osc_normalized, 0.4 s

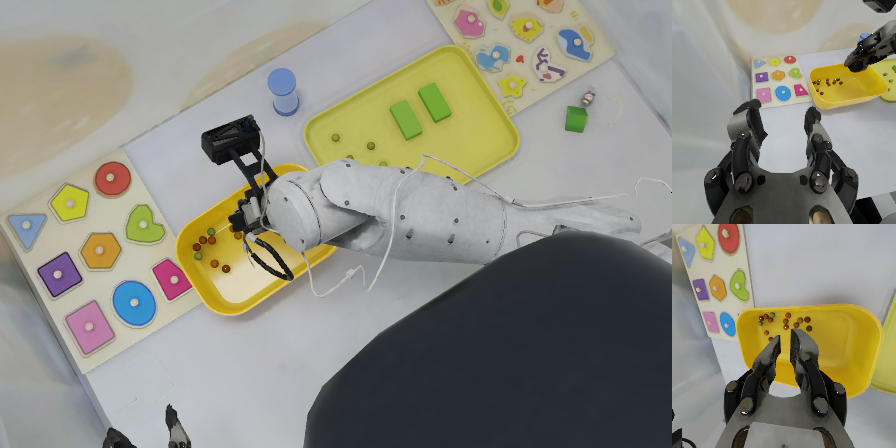R 422 21 93, 39 30 -87, -3 -94 -34, 12. L 245 260 185, 92 -17 -34, -18 -98 0, 54. Camera 191 24 1025, 16 -10 -98, -55 -84 0

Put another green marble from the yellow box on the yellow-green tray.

[-0.009, 0.290, -0.047, 0.044, 0.021, -0.130, 0.79, 0.000, 0.000, 0.000, 0.000, 0.000, 0.000, 0.09]
